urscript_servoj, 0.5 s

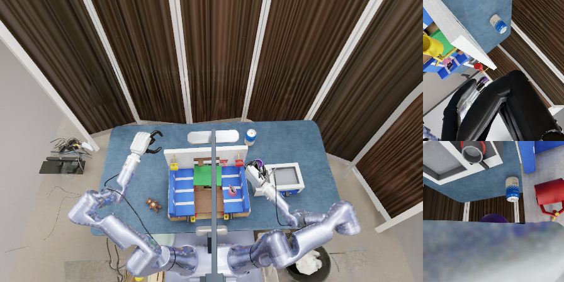R joints 24 -56 19 -123 96 -54 72, 414 -234 290, 74 -33 -58, 39 92 -2, 48, tips -20 88 129, -33 127 146, -31 77 88, -46 80 76, -61 81 63. L joints -50 -52 0 -92 70 74 -28, 504 232 377, 20 -87 -45, 78 -13 61, 51, tips 21 88 122, 42 131 141, 32 81 73, 48 82 65, 64 82 55. Camera -92 9 1389, 51 -2 -86, -3 -100 0
servoj([0.4185, -0.9694, 0.3391, -2.1483, 1.6676, -0.9487, 1.2632]) # right
rq_move(140) # right
set_thumb([-0.020, 0.088, 0.129]) # right
set_index([-0.033, 0.127, 0.146]) # right
set_middle([-0.031, 0.077, 0.088]) # right
set_ring([-0.046, 0.080, 0.076]) # right
set_little([-0.061, 0.081, 0.063]) # right
servoj([-0.8735, -0.9027, 0.0011, -1.6038, 1.2234, 1.2943, -0.4816]) # left
rq_move(134) # left
set_thumb([0.021, 0.088, 0.122]) # left
set_index([0.042, 0.131, 0.141]) # left
set_middle([0.032, 0.081, 0.073]) # left
set_ring([0.048, 0.082, 0.065]) # left
set_little([0.064, 0.082, 0.055]) # left

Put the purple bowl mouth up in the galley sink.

servoj([0.3097, -1.0579, 0.3499, -2.0326, 1.6689, -0.9798, 1.2895]) # right
rq_move(255) # right
set_thumb([-0.020, 0.088, 0.130]) # right
set_index([-0.033, 0.126, 0.146]) # right
rq_move(124) # left
